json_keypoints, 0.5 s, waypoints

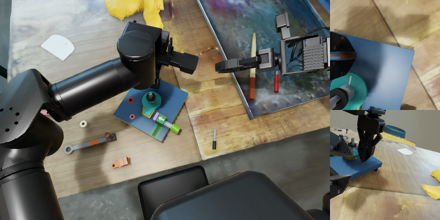R 442 -225 171, 31 82 -48, 18 -55 -82, 35. L 483 -6 80, 0 2 -100, -86 50 1, 12. Camera 170 38 709, 31 -8 -95, -25 -97 0
{"right": {"points": [404.5, -323.2, 228.4, 437.3, -210.0, 193.0, 447.1, -239.9, 148.4]}, "left": {"points": [483.3, -8.3, 199.5, 469.6, 1.5, 79.7, 496.9, -14.3, 79.4]}}

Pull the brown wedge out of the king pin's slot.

{"right": {"points": [404.4, -323.1, 228.4, 437.2, -209.8, 193.1, 447.1, -240.1, 148.0]}, "left": {"points": [482.7, -9.3, 195.5, 474.3, -1.8, 75.6, 491.6, -11.8, 75.4]}}
